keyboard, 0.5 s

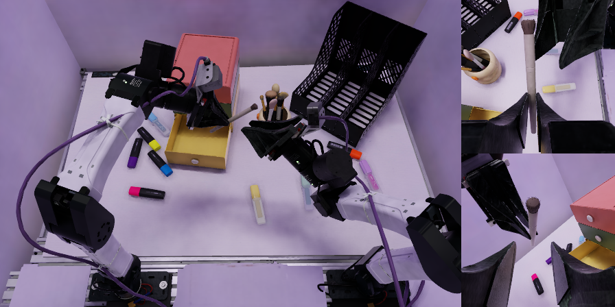R 31 637 468, -69 -39 61, 40 49 77, 41. L -29 634 488, 93 37 2, 2 -1 -100, 9. Camera 942, -2 85 53, 100 3 0

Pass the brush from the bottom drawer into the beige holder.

R> a13 r16 w17 L> x9
